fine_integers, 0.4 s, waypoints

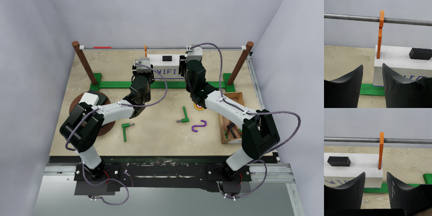R 451 -110 259, 99 3 -13, 3 -100 1, 40. L 443 92 238, 100 5 7, 5 -100 1, 37. Camera -171 11 957, 48 -1 -88, 0 -100 1
45101,-10976,25919,-23508,-474,-20647,3956,44269,9187,23757,-21195,-716,-22765,3685

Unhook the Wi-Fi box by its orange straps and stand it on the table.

45431,-11547,25900,-23613,-139,-20648,3976,44771,8462,23715,-21312,28,-22894,3662
